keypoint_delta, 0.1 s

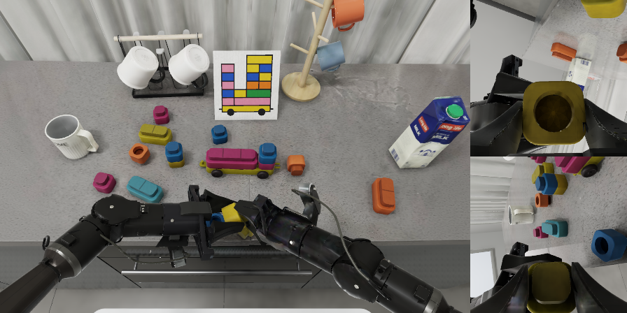R 30 535 224, -72 41 56, 37 91 -19, 38. L 4 539 216, 93 34 15, -25 29 92, 41. Camera 697, 1 84 55, 100 -1 0

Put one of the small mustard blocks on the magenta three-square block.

R500499500514534492486464507 L500500500510488462489512538
